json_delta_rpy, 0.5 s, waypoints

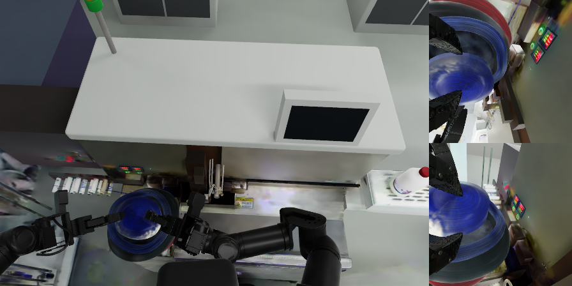R 352 173 278, 45 64 -62, -7 -67 -74, 66. L 349 294 278, 36 -69 -62, -3 -68 73, 65. Camera 75 -40 1342, 47 -1 -88, -2 -100 -1

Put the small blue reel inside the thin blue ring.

{"right": {"position": {"x": -4.6, "y": 13.3, "z": 12.9}, "rotation": {"roll": 1.8, "pitch": -0.9, "yaw": 1.3}, "grip": 0.64}, "left": {"position": {"x": -4.2, "y": -17.4, "z": 7.0}, "rotation": {"roll": -2.5, "pitch": 0.3, "yaw": -1.4}, "grip": 0.64}}
